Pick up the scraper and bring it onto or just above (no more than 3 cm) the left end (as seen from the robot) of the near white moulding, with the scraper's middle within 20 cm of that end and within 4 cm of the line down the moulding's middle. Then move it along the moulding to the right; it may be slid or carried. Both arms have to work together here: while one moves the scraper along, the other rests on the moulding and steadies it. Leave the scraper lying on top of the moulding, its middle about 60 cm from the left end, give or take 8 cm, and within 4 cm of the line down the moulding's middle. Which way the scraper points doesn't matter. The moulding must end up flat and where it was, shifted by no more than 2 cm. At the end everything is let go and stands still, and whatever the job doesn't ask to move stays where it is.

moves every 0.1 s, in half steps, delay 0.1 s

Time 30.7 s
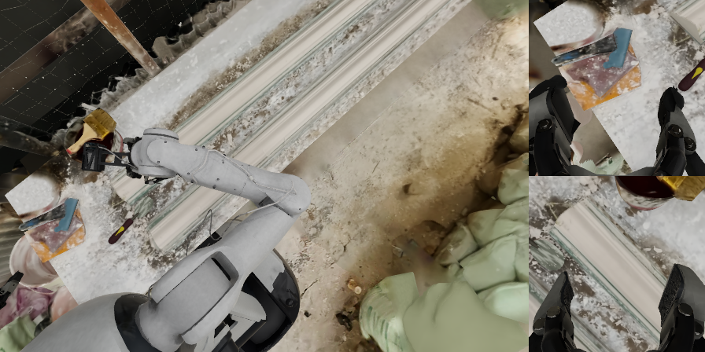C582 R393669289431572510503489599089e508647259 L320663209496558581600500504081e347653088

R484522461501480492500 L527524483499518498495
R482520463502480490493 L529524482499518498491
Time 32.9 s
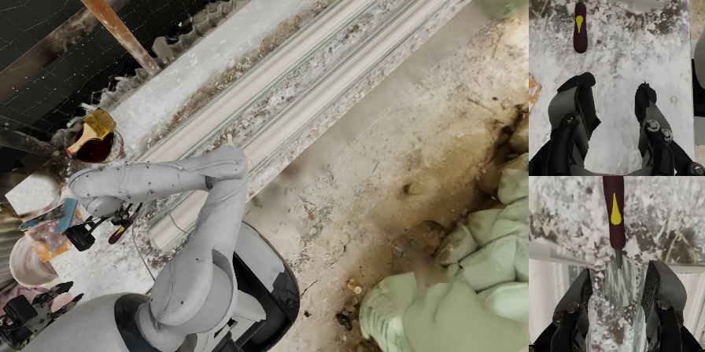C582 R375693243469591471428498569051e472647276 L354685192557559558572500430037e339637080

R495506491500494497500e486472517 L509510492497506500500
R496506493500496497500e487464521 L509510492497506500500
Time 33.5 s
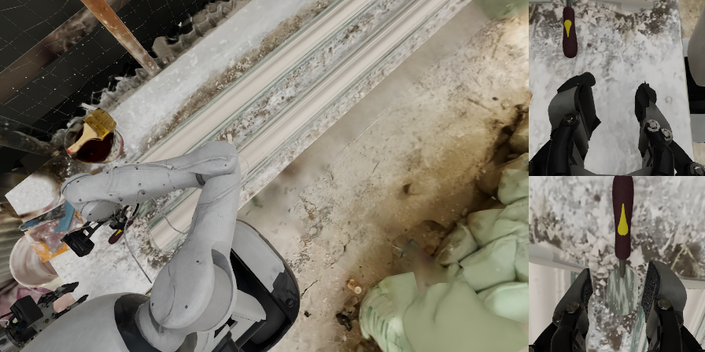C582 R374695240473591470424499565051e467643278 L357686191560558555567500426037e333630081

Re498480510 L500504497
R501500507
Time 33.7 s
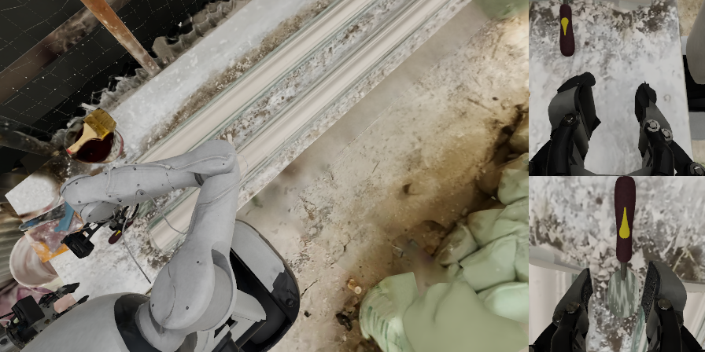C582 R374695239474592470423499564051e467642279 L357687190560558554567500426037e331628081

hold
hold
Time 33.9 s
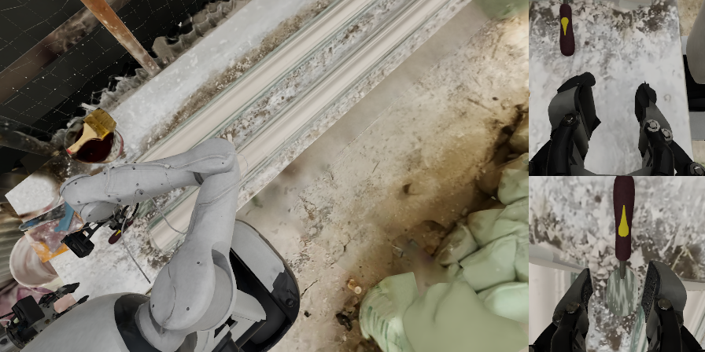C582 R374695240474592470423499564051e467641279 L357687190560558554567500426037e331628081

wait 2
R496512498
R493524495
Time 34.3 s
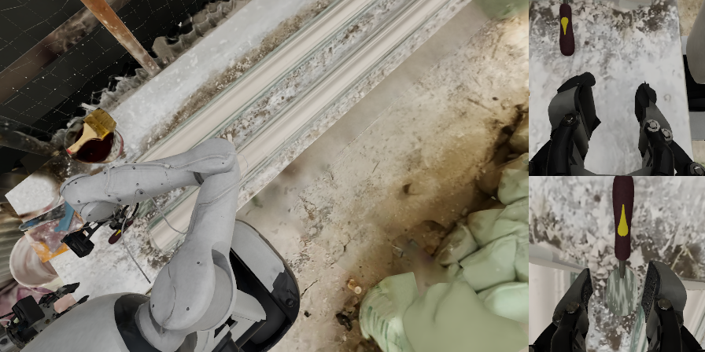C582 R373696240473592470424499564051e467641279 L357687190560558554567500426037e331628081

R487542487
R485548484
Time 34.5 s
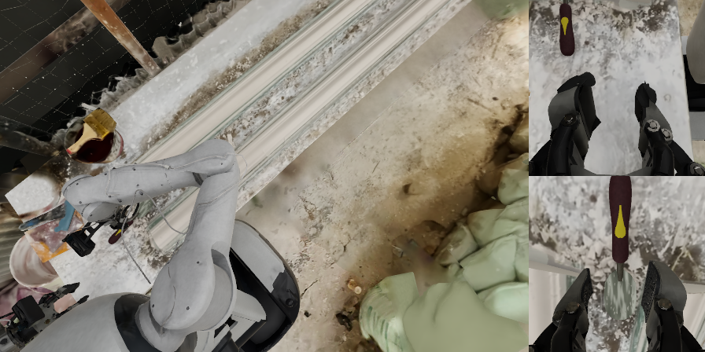C582 R372698240473592471424498565051e466643279 L357687190560558554567500426037e331628081

R489544483e485508494
R494528489e490500500
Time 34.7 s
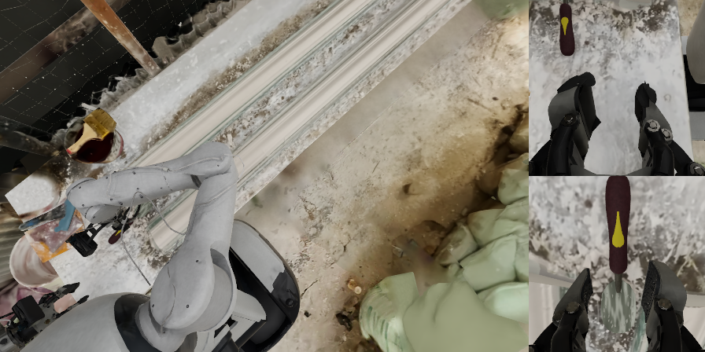C582 R371703238473592470424499565051e464644278 L357687190560559554567500426037e331628081

R493522495500502500500
R491520495
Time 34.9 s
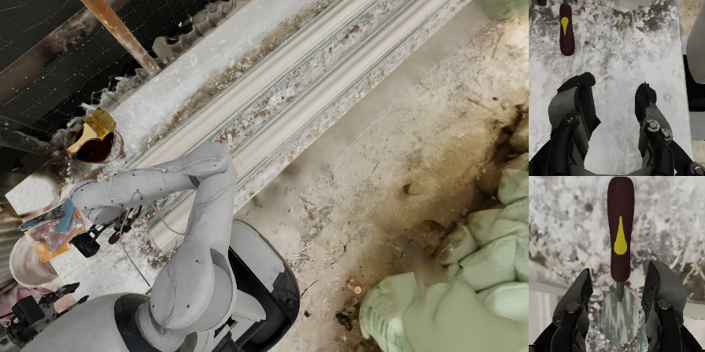C582 R370706238473592470424499565051e463645278 L357687190560559554567500426037e331628081

R495522491
R495518491
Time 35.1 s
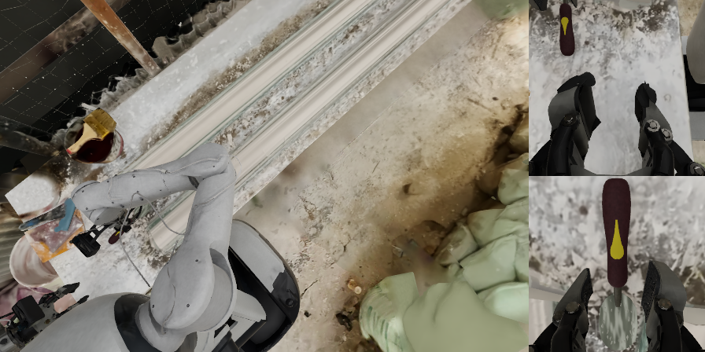C582 R369708238473592470424499565051e463645277 L357687190560559554567500426037e331628081

R496514493
R495514494
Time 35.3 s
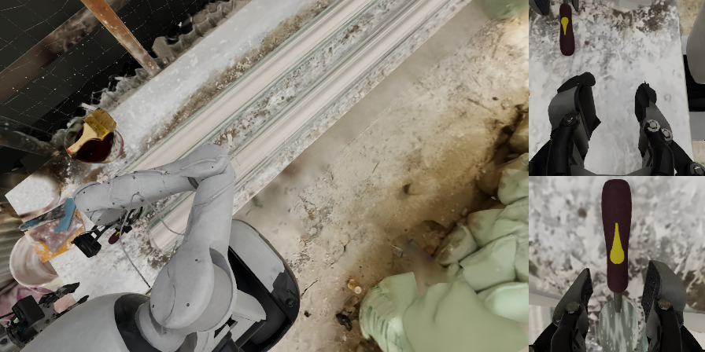C582 R369710237473592470424499565051e462646277 L357687190560559554567500426037e331628081

R496510495
R498510494
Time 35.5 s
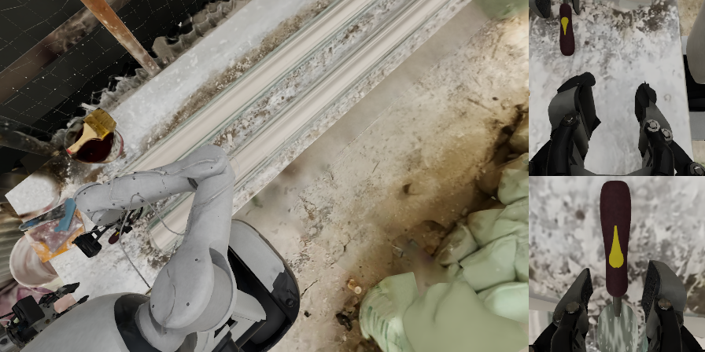C582 R369711237473592470424499565051e462647276 L357687190560559554567500426037e331628081

R496512493
R498510494
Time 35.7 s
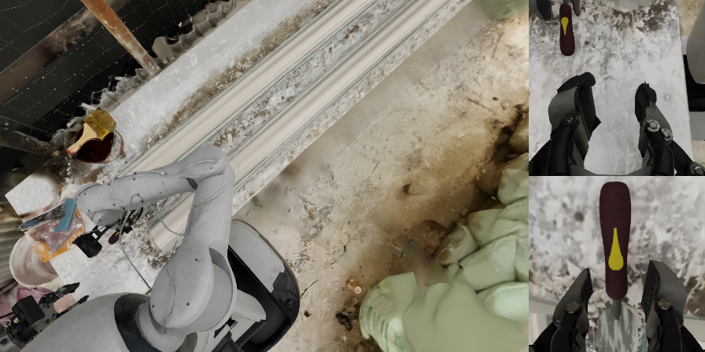C582 R368712236473592470424499565051e461647276 L357687190560559554567500426037e331628081

R499504496499500498489
R500500497500500500489
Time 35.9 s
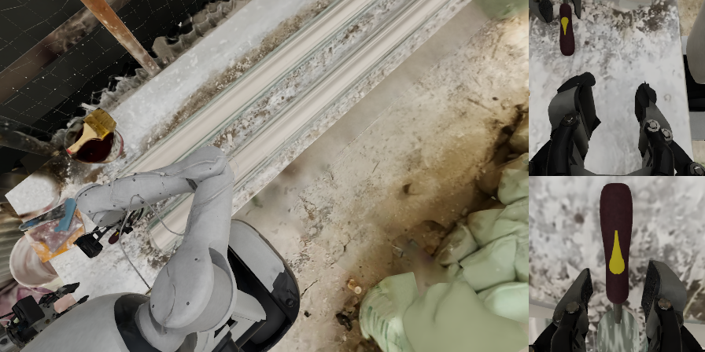C582 R368712236473592470424499565049e461647276 L357687190560559554567500426037e331628081

R500500497500500500494
hold
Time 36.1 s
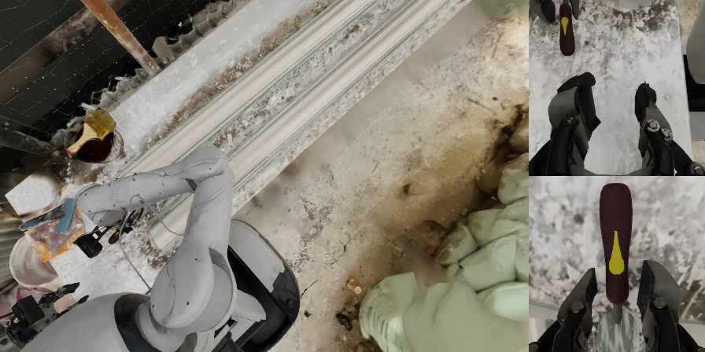C582 R368712236473592470424499565042e461647276 L357687190560559554567500426037e331628081

hold
hold
R500500500500500500487
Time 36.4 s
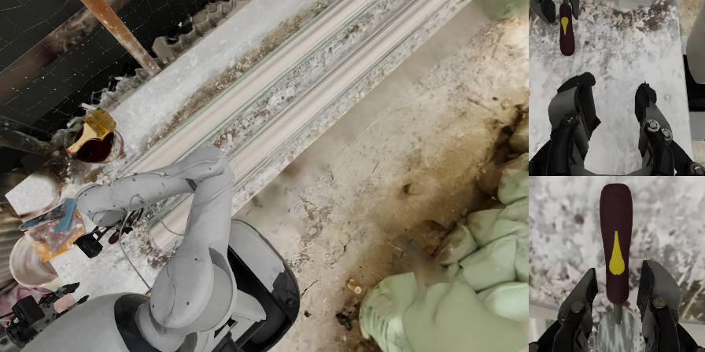C582 R368712236473592470424499565041e461647276 L357687190560559554567500426037e331628081

R500500500500498500487
R500500500500498500493
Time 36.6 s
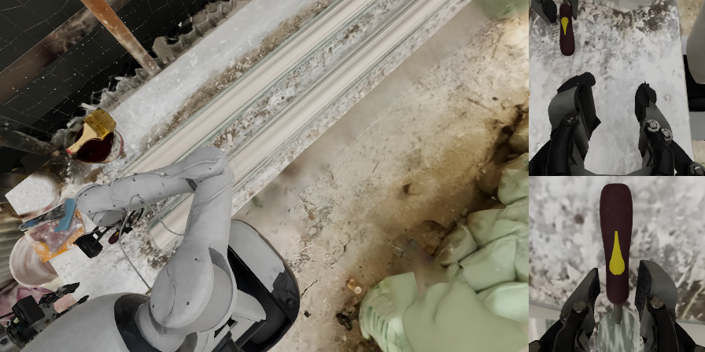C582 R368713236473592470424499565033e461647276 L357687190560559554567500426037e331628081

hold
hold
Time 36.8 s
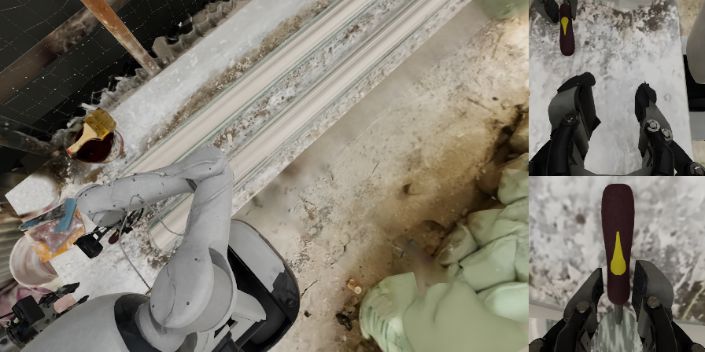C582 R368713236474592470424499565029e461647276 L357687190560559554567500426037e331628081

hold
R500500500500500500472
R499500498500500500472
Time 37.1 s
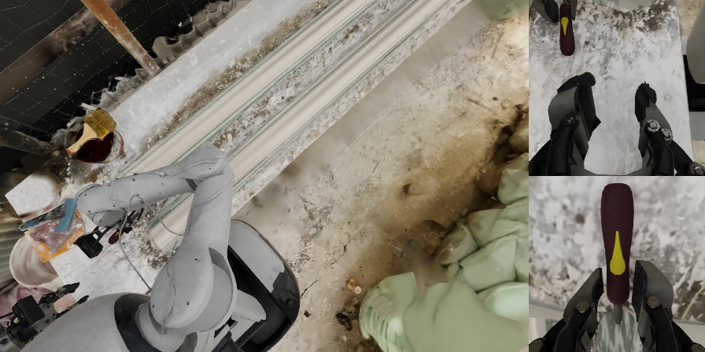C582 R368713236474592470424499565026e461647276 L357687190560559554567500426037e331628081

R499500498500500500479
R500500500500500500479
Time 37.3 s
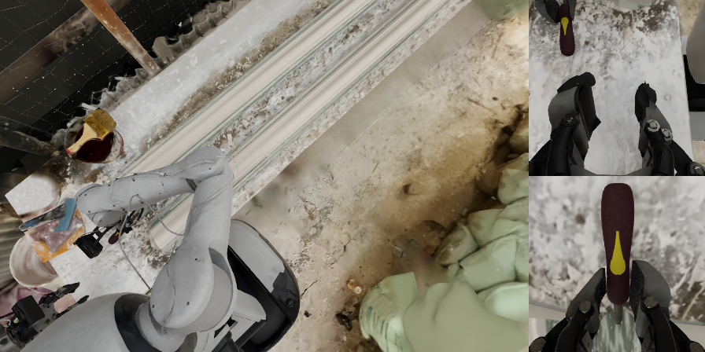C582 R368713236474592470424499565023e461647276 L357687190560559554567500426037e331628081

R500500500500500500478
R500500500
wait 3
R500490500 L509500508500500500492
R500478500 L517500514500500500492
R503460503 L538498531500502500487e478506523
